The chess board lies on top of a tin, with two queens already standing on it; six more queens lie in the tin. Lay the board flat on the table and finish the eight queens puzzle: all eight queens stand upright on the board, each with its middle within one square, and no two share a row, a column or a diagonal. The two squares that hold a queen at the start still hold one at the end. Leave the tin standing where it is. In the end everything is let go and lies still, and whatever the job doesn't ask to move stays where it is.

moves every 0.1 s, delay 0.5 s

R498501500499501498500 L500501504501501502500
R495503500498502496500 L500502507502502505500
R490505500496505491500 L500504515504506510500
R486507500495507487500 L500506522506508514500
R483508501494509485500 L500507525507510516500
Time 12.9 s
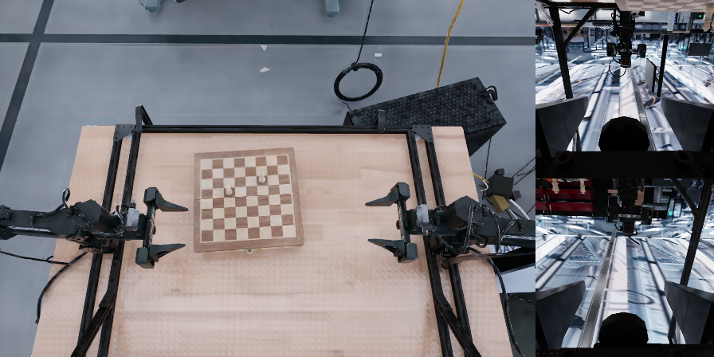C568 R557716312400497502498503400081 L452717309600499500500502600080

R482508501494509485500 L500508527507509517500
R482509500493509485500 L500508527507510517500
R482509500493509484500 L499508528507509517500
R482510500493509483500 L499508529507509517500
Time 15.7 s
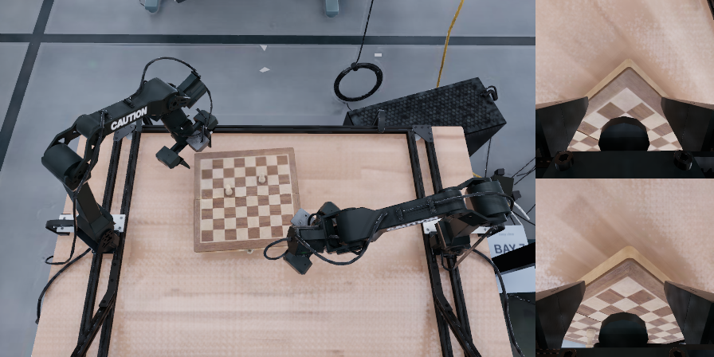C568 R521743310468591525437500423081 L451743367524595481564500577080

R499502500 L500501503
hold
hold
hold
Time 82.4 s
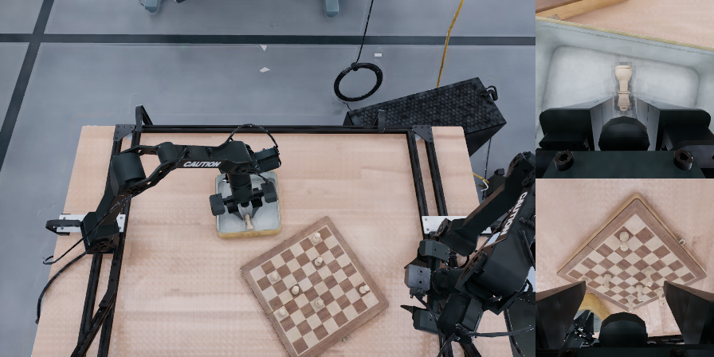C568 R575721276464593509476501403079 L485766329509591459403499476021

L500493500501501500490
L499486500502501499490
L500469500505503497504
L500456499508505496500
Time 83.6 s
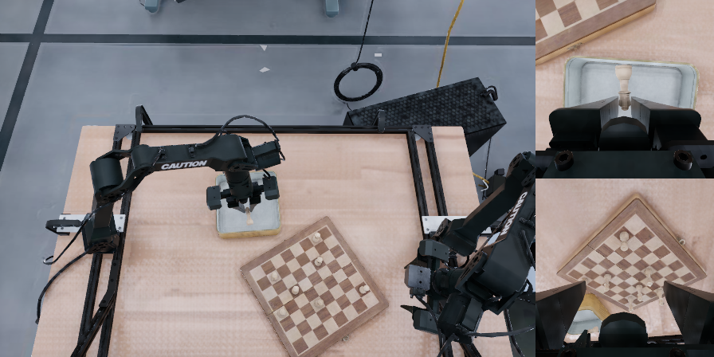C568 R575721276464593509476501403079 L487745327513596474401510487013

L523498476515509492490
L524501475516510493490
L524502475516510493504
L524501475515510492500
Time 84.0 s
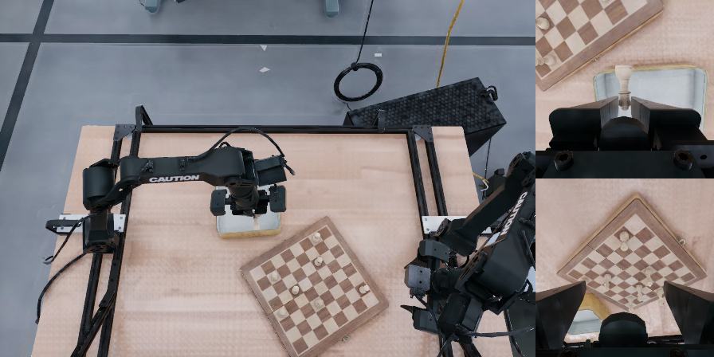C568 R575721276464593509476501403079 L492736321519598490402519503013

L524501475515510492490
L525501474515510492490
L524502474515510493504
L525500474515509493500
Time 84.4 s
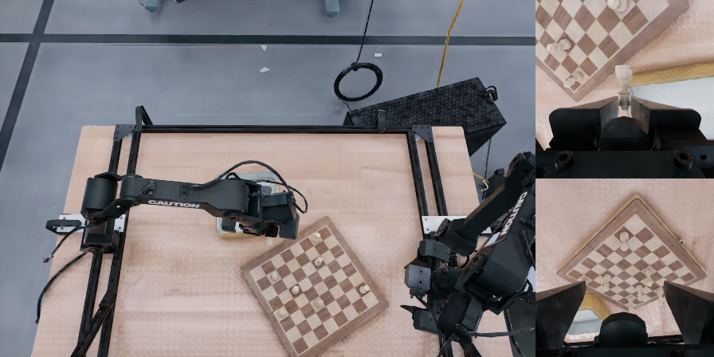C568 R575721276464593509476501403079 L501736311529595507406527522013

L524500475516509493490
L524501474516510492490
L524501474515510492504
L525500474515510492500
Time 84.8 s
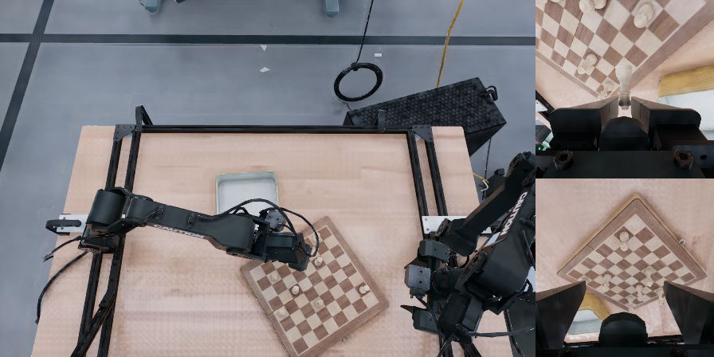C568 R575721276464593509476501403079 L511737300541589522414530541013

L525500474515509493490
L525500474515509493490
L524500473515510493504
L524499474516510492500
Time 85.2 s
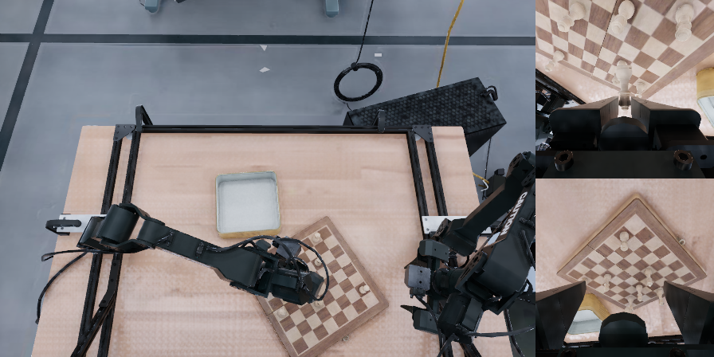C568 R575721276464593509476501403079 L521738290554578533424528559013

L524500474516510492490
L524501474515509492490
L521504477513508493504
L519508479512507494500
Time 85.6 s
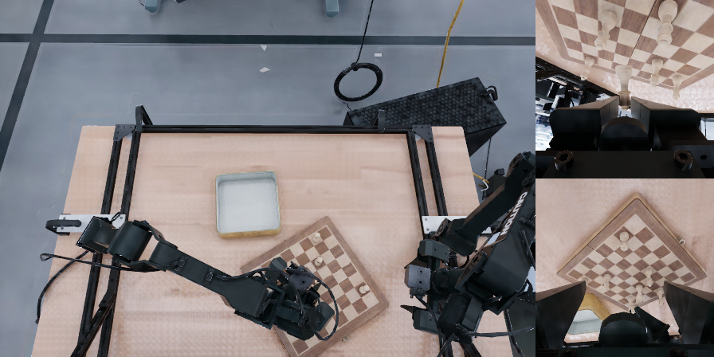C568 R575721276464593509476501403079 L530739279566564539436521574013

L515512485509505496490
L511514489506504497490
L507513493504503498504
L505513495503502499500
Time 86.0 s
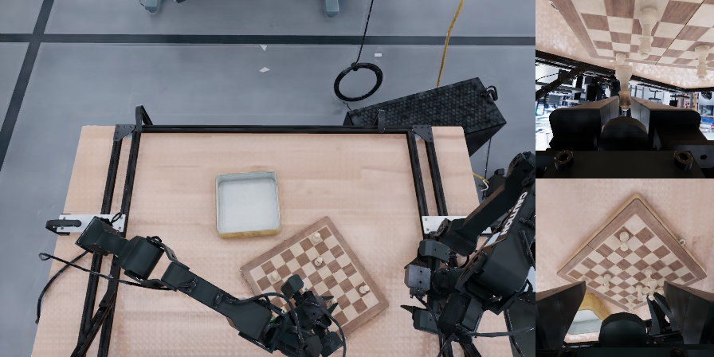C568 R575721276464593509476501403079 L540740269578548540450510586013

L503511497502501499490
L503509498
L502508499501500500504
L501507499
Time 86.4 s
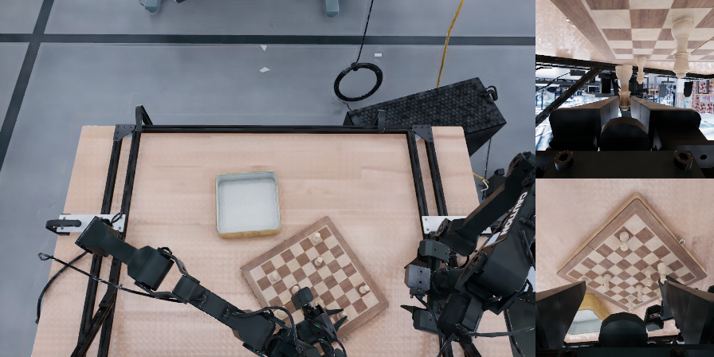C568 R575721276464593509476501403079 L545745263584539539457503590013

L501505499501501499490
L501504499
L500505500501500500504
L500505500
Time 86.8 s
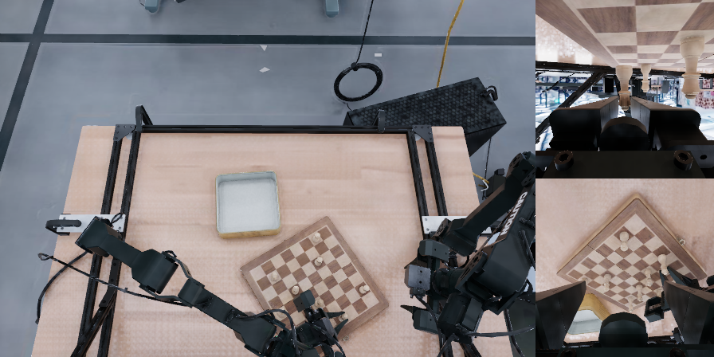C568 R575721276464593509476501403079 L546750262585537539458501591013

L500505500500500500490
L501504499
L501502501500500500504
hold
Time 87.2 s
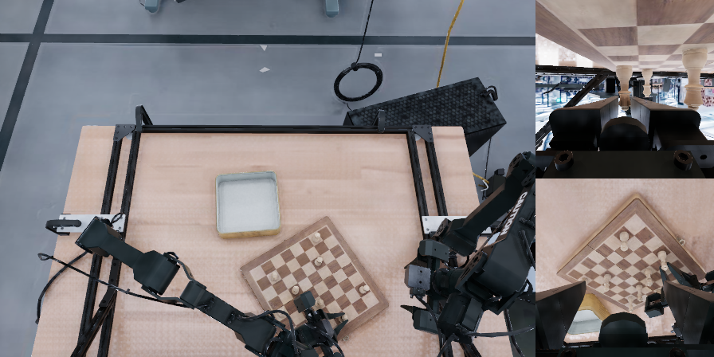C568 R575721276464593509476501403079 L546752262585536538459500591013

L499502500500500500490
hold
L500501500500501500504
hold
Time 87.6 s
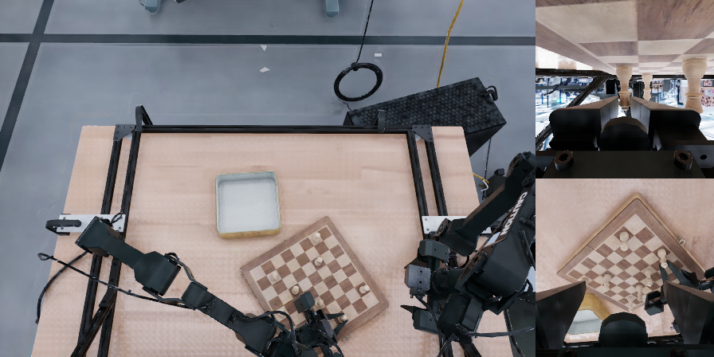C568 R575721276464593509476501403079 L547753261585536539459500591013

hold
L500500500500500500490
hold
L500500500500500500514
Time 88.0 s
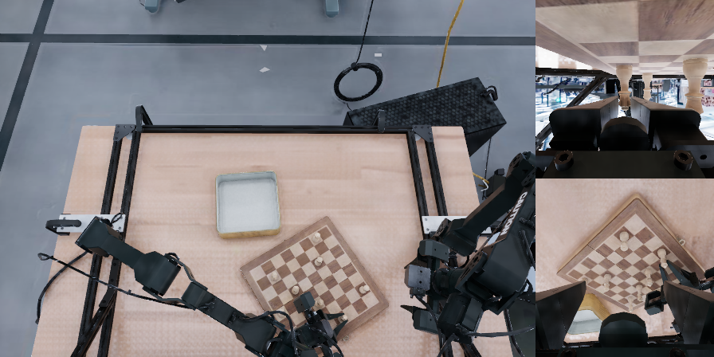C568 R575721276464593509476501403079 L547753261585535538459500591013

L500500499500500501513
L500492501500500500510
L499482501
L492468505500502499500
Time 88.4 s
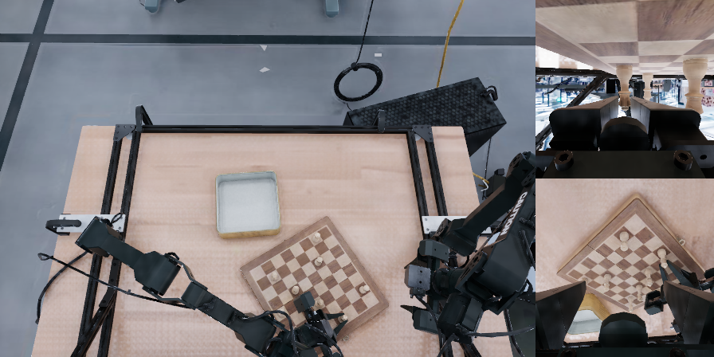C568 R575721276464593509476501403079 L547753261585535538459500591013

L486459509500503500500
L480464513500504500507
L476472516500505500507
L473482518500506500508
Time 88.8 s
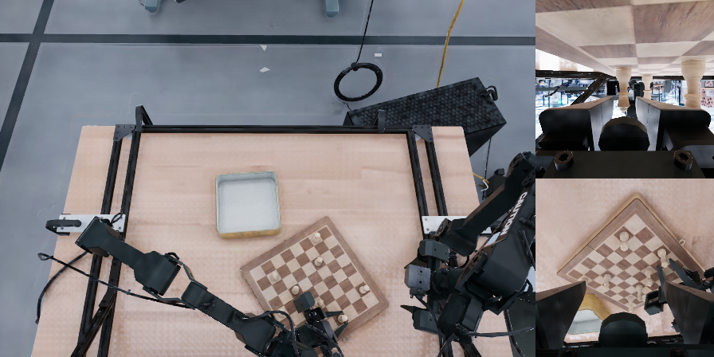C568 R575721276464593509476501403079 L546752261585536538459500591024

L472484518500507500505
L472485518500507499507
L472486518501507500505
L473487518501506500506
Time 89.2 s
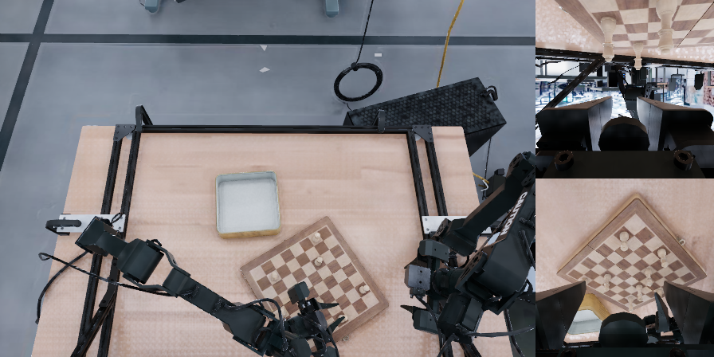C568 R575721276464593509476501403079 L540739265587536534464500593028

L474488517500506500500
L478489514500505500505
L482491512500504500500
L485492509500503499500
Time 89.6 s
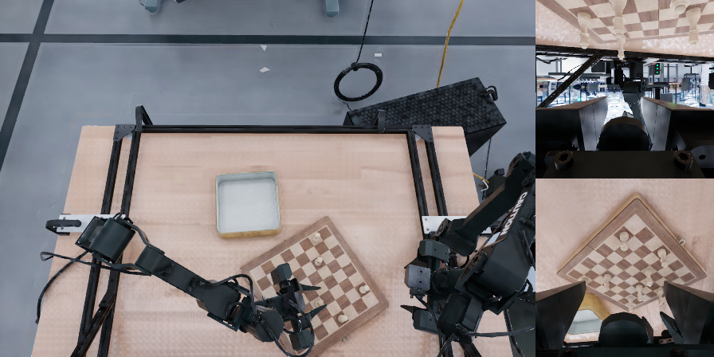C568 R575721276464593509476501403079 L529732273590536525473500596037

L487493508500503499500
L490494507
L492495505500502500500
L493496504
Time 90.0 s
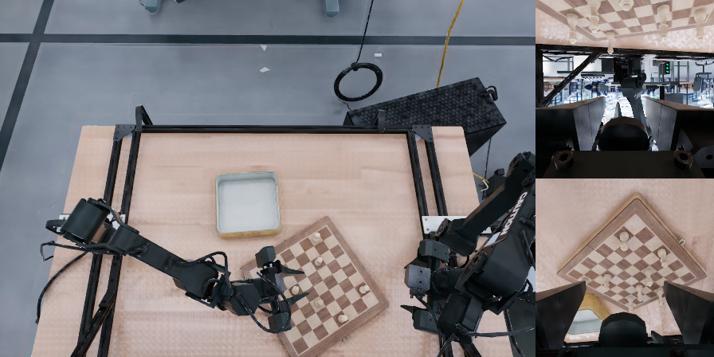C568 R575721276464593509476501403079 L520728279591537518480500598043

L494496504500502500500
L495496503500502500505
L496497503500501500505
L496497502
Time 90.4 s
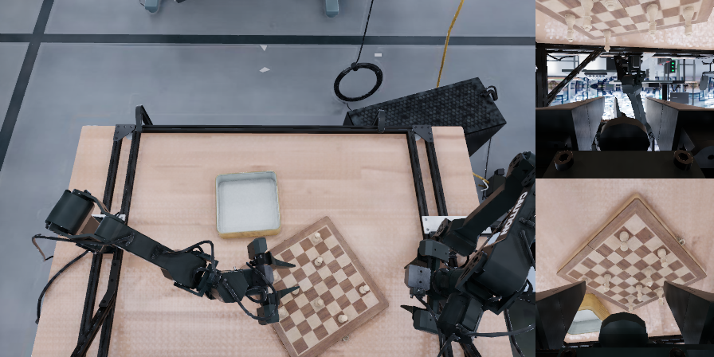C568 R575721276464593509476501403079 L515725282592536515484500599044

L496497503
L497496503500501499500
L497497502
L498498501
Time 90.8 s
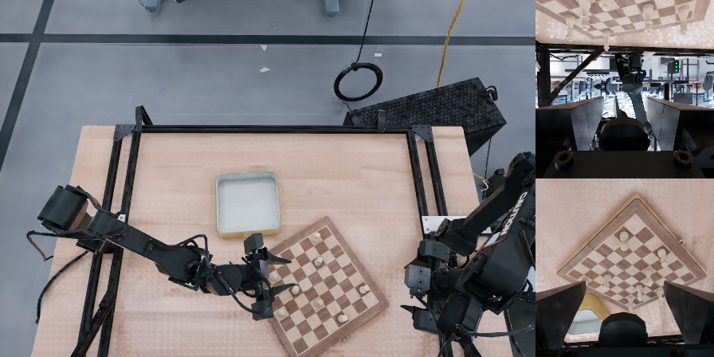C568 R575721276464593509476501403079 L513724284592536513486500599047

hold
hold
hold
hold
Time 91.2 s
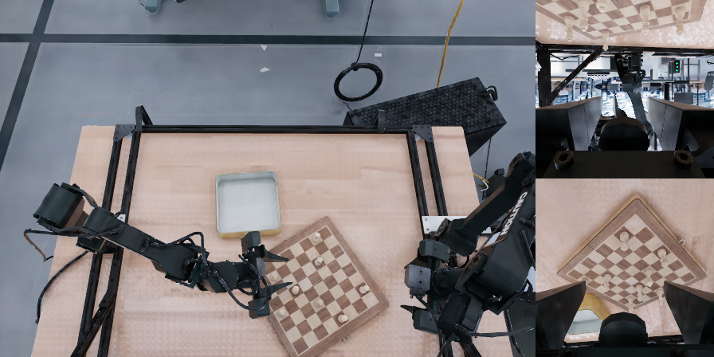C568 R575721276464593510476501403079 L511723285592536512487500599048

hold
hold
hold
hold
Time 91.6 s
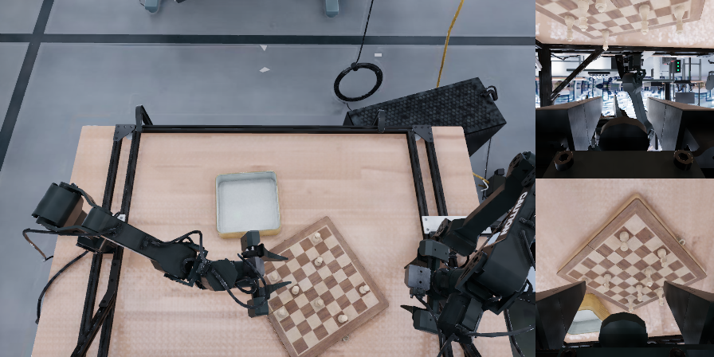C568 R575721276464593510476501403079 L511723285593536512488500599048

hold
hold
hold
hold
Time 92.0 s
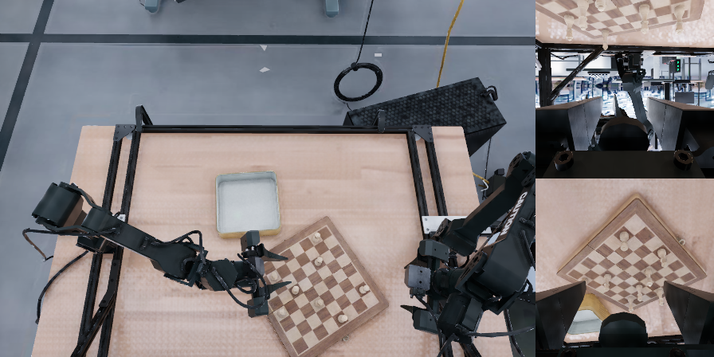C568 R575721276464593510476501403079 L511723285593536512488500599048

hold
hold
hold
hold
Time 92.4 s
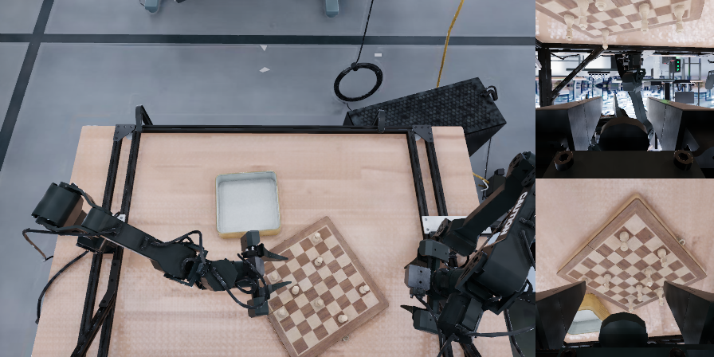C568 R575721276464593510476501403079 L511723285593536512488500599048

hold
hold
hold
hold
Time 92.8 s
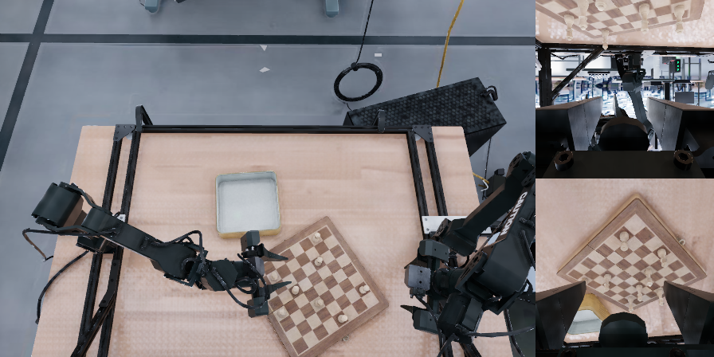C568 R575721276464593510476501403079 L511723285593536512488500599048

done
